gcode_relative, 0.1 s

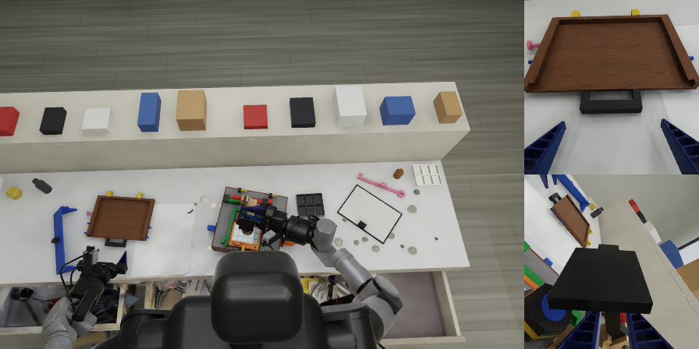R 410 12 148, 33 94 -7, 52 -12 84, 26. L 315 501 32, 84 -9 -54, -11 -99 1, 100. Camera -1 -26 1341, 42 -2 -91, -4 -100 1

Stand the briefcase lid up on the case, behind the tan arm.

T1 G91 G1 X0.0 Y0.0 Z0.0 A0.0 B0.0 C0.0 S25.6
T2 G91 G1 X1.5 Y-0.2 Z-1.5 A0.0 B0.0 C0.0 S101.4
